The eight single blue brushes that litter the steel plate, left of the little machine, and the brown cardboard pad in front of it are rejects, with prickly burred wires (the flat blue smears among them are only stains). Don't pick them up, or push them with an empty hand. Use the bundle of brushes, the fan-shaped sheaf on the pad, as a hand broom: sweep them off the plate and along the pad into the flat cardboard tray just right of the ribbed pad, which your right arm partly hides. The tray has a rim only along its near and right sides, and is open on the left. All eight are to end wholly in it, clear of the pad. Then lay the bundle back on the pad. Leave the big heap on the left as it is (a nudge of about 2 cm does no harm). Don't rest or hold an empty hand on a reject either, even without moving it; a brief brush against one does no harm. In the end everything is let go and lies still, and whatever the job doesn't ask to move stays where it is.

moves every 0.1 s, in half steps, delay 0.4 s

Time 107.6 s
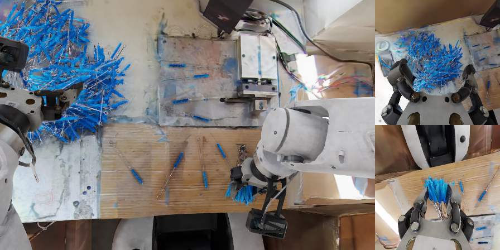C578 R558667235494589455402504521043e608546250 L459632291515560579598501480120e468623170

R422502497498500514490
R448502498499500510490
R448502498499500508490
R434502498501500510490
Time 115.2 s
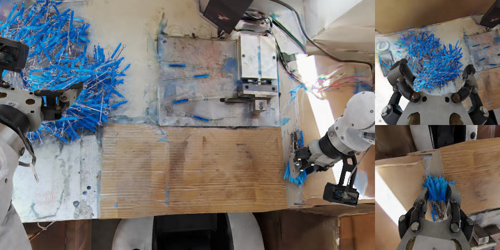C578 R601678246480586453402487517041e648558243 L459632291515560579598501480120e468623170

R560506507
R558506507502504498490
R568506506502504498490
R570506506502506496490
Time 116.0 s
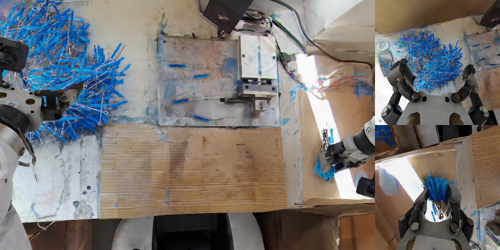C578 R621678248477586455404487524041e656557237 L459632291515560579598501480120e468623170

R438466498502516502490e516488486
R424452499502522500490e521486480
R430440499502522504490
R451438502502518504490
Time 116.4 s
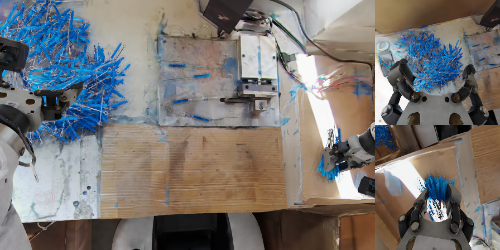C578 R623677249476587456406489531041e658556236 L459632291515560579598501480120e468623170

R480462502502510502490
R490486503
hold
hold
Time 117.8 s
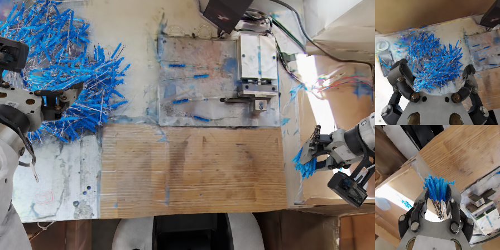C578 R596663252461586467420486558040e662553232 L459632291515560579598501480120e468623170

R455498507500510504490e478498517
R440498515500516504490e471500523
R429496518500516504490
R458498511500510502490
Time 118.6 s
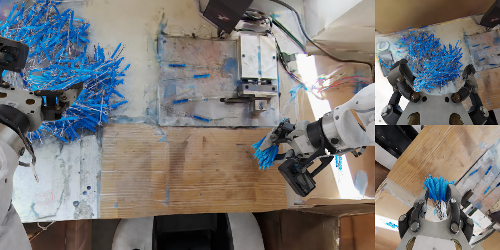C578 R572661258451584476435483574040e653557240 L459632291515560579598501480120e468623170

R458498515500512502490
R445498525500518502490
R430496526502518504490
R439502535503520504490e474530511
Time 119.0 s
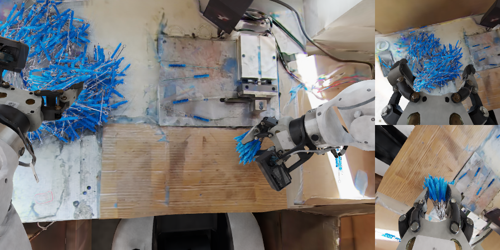C578 R562661261447583481443482580040e649559242 L459632291515560579598501480120e468623170

R446504548504524502490e475534509
R454504547502522502490
R459504551504522502490
R466508562506524503490
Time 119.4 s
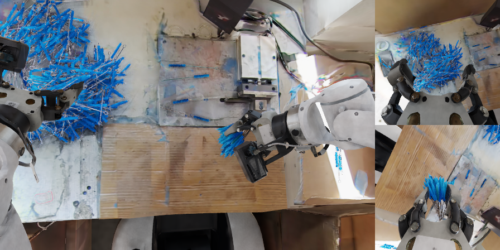C578 R550660265443582488454481587040e643561245 L459632291515560579598501480120e468623170

R470508567506524501490
R472510567506524501490
R471510569506524501490
R473510571506526501490
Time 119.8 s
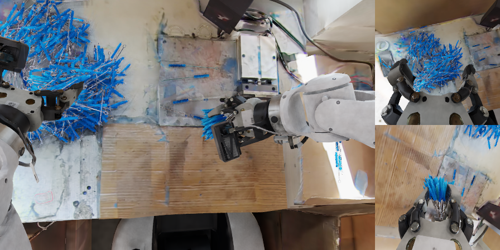C578 R541661276441581500470478593040e638567247 L459632291515560579598501480120e468623170

R483504544504516500490e482526500
R483506542502514500490e480528500
R477510558504520500490
R471508571506526501490
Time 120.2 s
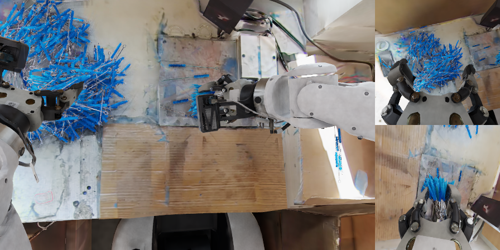C578 R536663289442580514486474596040e631571249 L459632291515560579598501480120e468623170

R481504540504516500490
R483506542504514500490
R481510560504522500490
R473508571506526501490
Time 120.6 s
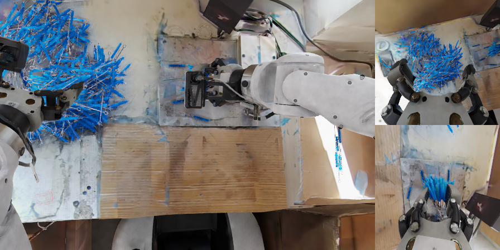C578 R531665300444580523499471596040e625575249 L459632291515560579598501480120e468623170

R483506542504514500490
R483512540504514500490e459528491
R481520558504522500490
R480518548504520502490
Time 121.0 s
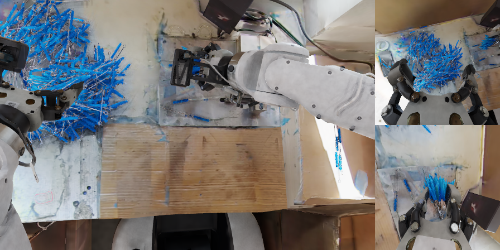C578 R528666309447579531510469595040e618578249 L459632291515560579598501480120e468623170

R487528527502512500490
R496542518502508500490
R498538496
R503528478
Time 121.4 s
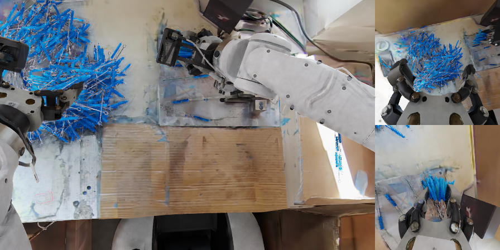C578 R523669320452578541524466591040e606584247 L459632291515560579598501480120e468623170

R504514452498500498490
R505510428494498497490
R501510442494496499490
R503510440490498499490
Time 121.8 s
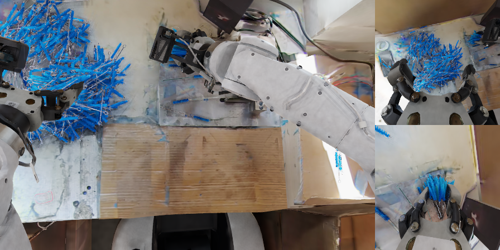C578 R522674323454577545529466589040e599589244 L459632291515560579598501480120e468623170

R507512428484500498490
R503512442488498499490e527512495
R505512442488498497490e527516493
R507512428484500498490
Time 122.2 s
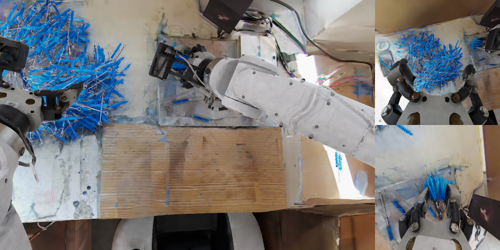C578 R522675313454577544529467590039e608588246 L459632291515560579598501480120e468623170

R503512442486498498490
R505512442486494498490
R506512430484492496490
R505514424486478496490
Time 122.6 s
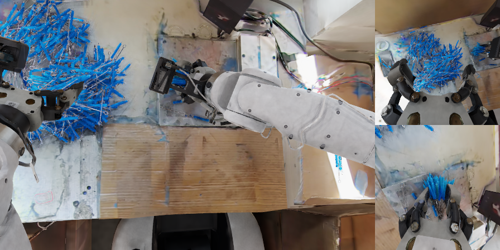C578 R522675304454580538529473592038e613589246 L459632291515560579598501480120e468623170

R504512430488466497490
R513514441493462495490
R517514442495460493490
R521514440497460492490e518500498
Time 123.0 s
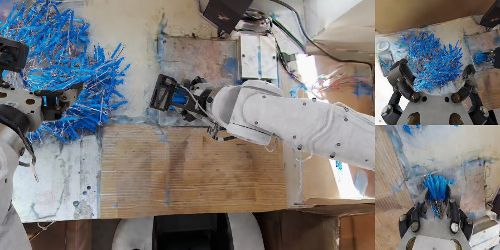C578 R522675290452584527524483595038e617589246 L459632291515560579598501480120e468623170

R525516441501462492490e518502498
R527518445503464490490
R529516447505464489490
R532512450503462492490
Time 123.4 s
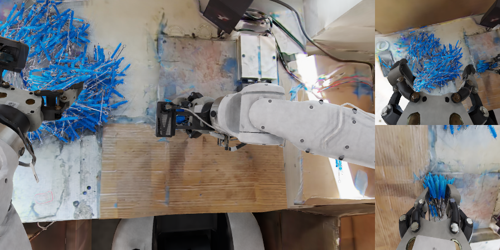C578 R522675279449585510497487599037e620587246 L459632291515560579598501480120e468623170

R537512446498460496490
R544514451498462498490
R548514453498462498490
R554514456500462496490
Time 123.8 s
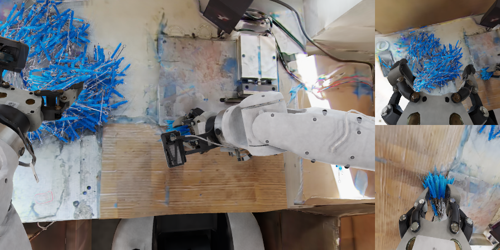C578 R525676268451587498470485594037e623585247 L459632291515560579598501480120e468623170

R555514458501460494490e522492499
R559514461501460494490
R559512465500462496490
R562514469498462496490
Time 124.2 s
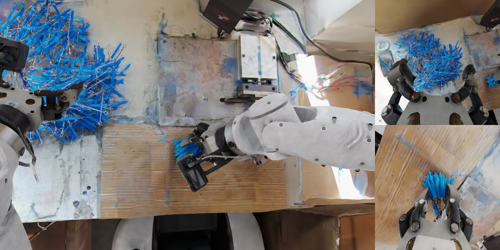C578 R531676258453587484445485582036e626582247 L459632291515560579598501480120e468623170

R564514474497462496490e497466510
R565514480494462497490e488460513
R568516488495462495490
R569516494497462496490
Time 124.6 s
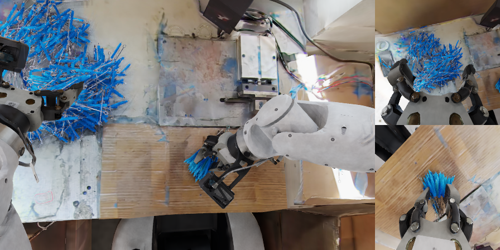C578 R540676251459587472424485563036e629579247 L459632291515560579598501480120e468623170

R569516496498462496490
R578516501499474494490
R586516504501486494490e516472502
R594514507503494494490e533472496
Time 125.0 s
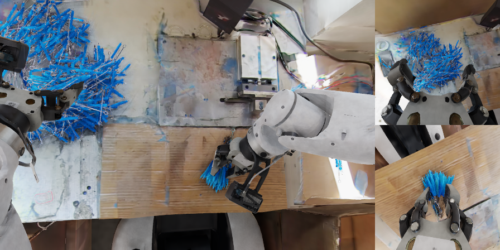C578 R550677246467584457410486540035e628573249 L459632291515560579598501480120e468623170

R598514506503496492490
R570514504503498494490
R568514504
R580514504502496496490
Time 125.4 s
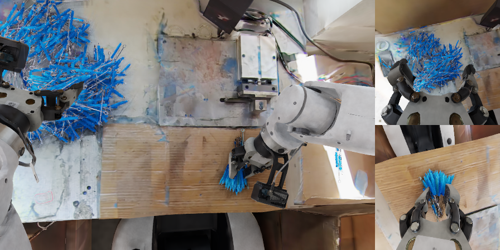C578 R562677245474583450404485526034e628569250 L459632291515560579598501480120e468623170

R568514502501498494490
R568514502503496494490
R582512504503494494490
R570512504501496494490
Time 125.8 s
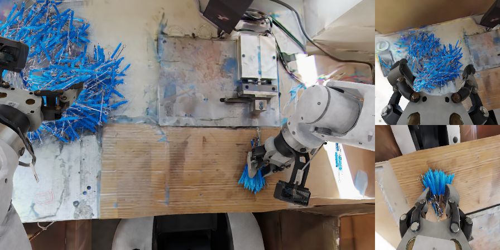C578 R573677245475583450404485524034e635565248 L459632291515560579598501480120e468623170

R568512504503496494490
R580512506503496494490
R568512504503498494490
R566512506503498494490
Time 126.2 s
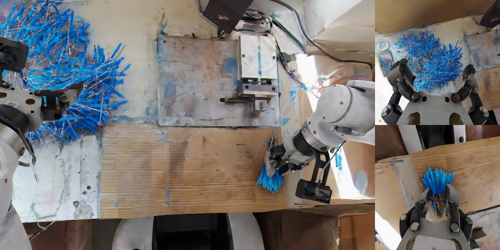C578 R583677246476583450403486522033e640563247 L459632291515560579598501480120e468623170

R580512508502496496490
R568512506
R568512508503498494490
R579510510503496494490
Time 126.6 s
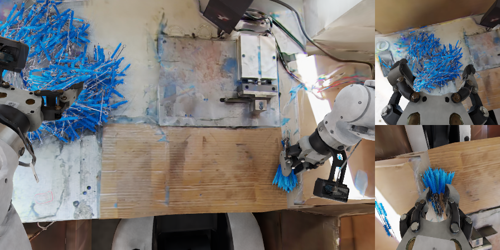C578 R595677246478583449403486519033e644561245 L459632291515560579598501480120e468623170

R569510508501500494490
R568510508503502494490e526506485
R579510510e530506482
R561510509
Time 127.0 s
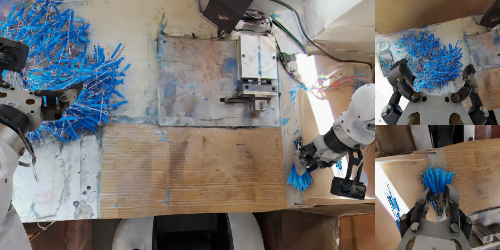C578 R603677247478583449403485517032e647560243 L459632291515560579598501480120e468623170

R549510508
R552508504
R544482505
R522454503
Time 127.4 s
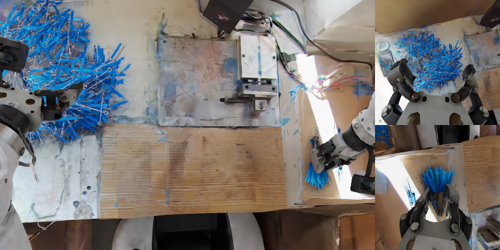C578 R616677249479583449403486517032e653560240 L459632291515560579598501480120e468623170

R494434501
R486430500
R492458499
R498486500
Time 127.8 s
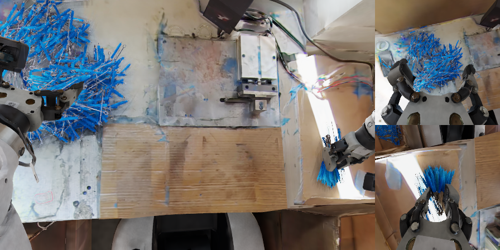C578 R623675249481584450402488517032e655558238 L459632291515560579598501480120e468623170

hold
hold
hold
hold
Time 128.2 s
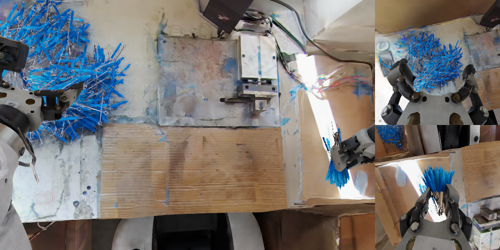C578 R621665250481584450402488517032e657550236 L459632291515560579598501480120e468623170

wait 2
R486502498498500498490
R472502497498502496490
R444504493501506494490
R429506491501508490490
R427506489499506492490
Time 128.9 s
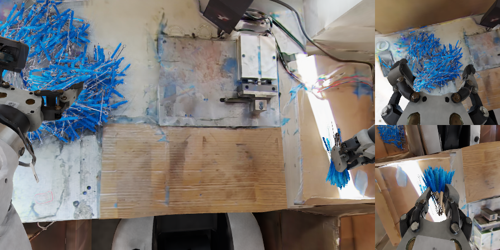C578 R621665249481584450402489517032e657550236 L459632291515560579598501480120e468623170

R429506489499504492490
R427508489499506490490
R421506488499506490490
R421508488499506492490
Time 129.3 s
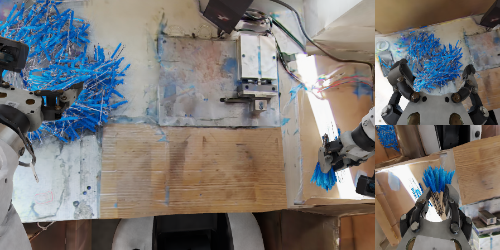C578 R611666248484586451403495523031e653551239 L459632291515560579598501480120e468623170

R421508488499506492490
R423508489499508490490
R425512491499508492490e430504528
R431514492499506494490e424498527
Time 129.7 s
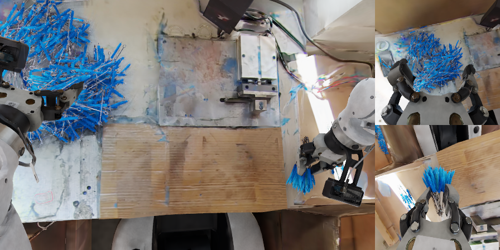C578 R599667247488587451404502527031e647553243 L459632291515560579598501480120e468623170

R450516498501502492490
R470510500
R474514497500502498490
R476518499e450492510
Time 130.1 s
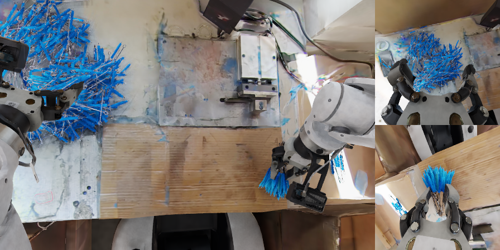C578 R582669244491587451406510534031e636557248 L459632291515560579598501480120e468623170

R474518497e442486509
R488514503
R490512503
R488510501e466494502
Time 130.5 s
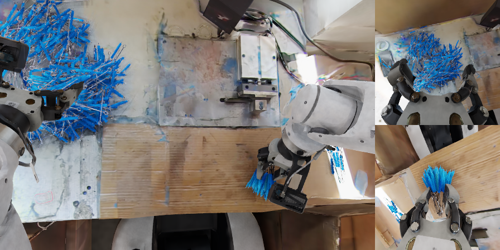C578 R576672243493587451407512535031e628558250 L459632291515560579598501480120e468623170

R490512501e461490503
R498512504
R498514504
R494512501
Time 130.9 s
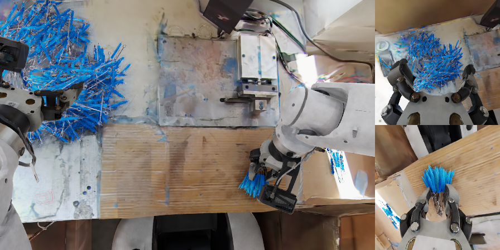C578 R573675243493587451407513535031e621557251 L459632291515560579598501480120e468623170

R496506502e480496500
R496502502e482492500
hold
hold
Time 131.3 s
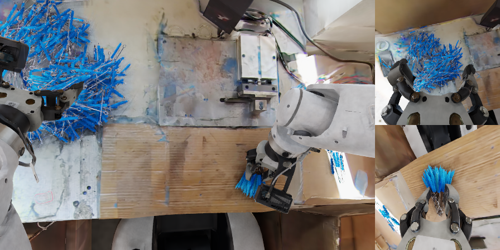C578 R572677243494587451407513535031e616556252 L459632291515560579598501480120e468623170

hold
hold
R500502502500500498540
R500502502500500498540
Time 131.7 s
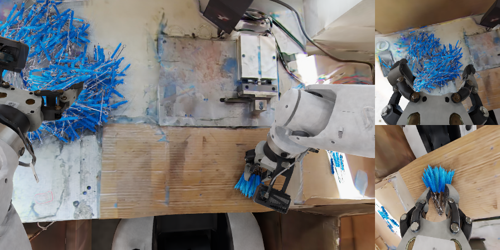C578 R572678243494587451407513535031e614556252 L459632291515560579598501480120e468623170

R500500500500500500537
R500500498500500500517
R500500498500500500505
hold
hold
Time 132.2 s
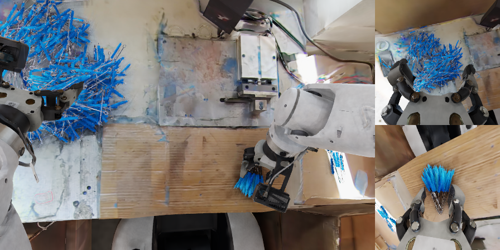C578 R572678244494587452407513535063e613556252 L459632291515560579598501480120e468623170

hold
R500488500
R500478502
R504440519
